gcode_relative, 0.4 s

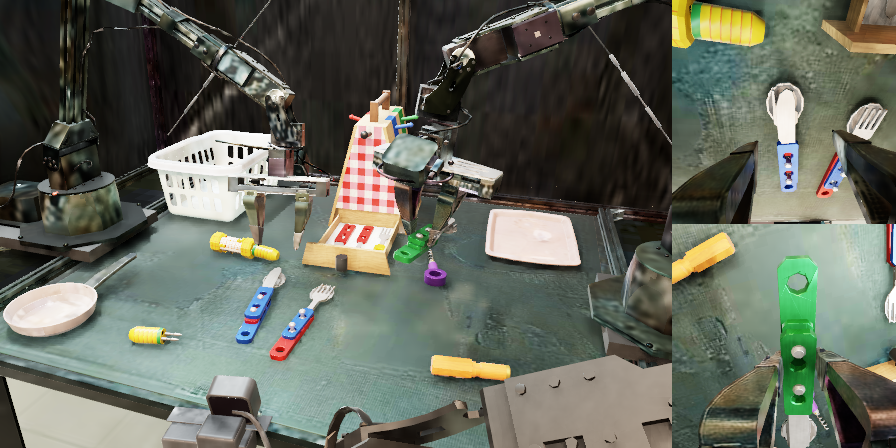R -91 -150 145, -8 12 -99, 20 97 10, 21. L -22 82 71, -20 -6 -98, 18 -98 3, 50. Camera -727 -251 432, 87 29 -40, 32 -95 0

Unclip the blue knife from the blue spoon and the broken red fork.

T1 G91 G1 X29.1 Y-24.1 Z29.1 A4.0 B4.4 C-5.0 S0.0
T2 G91 G1 X-2.0 Y0.2 Z-7.9 A0.2 B0.0 C-0.2 S50.5
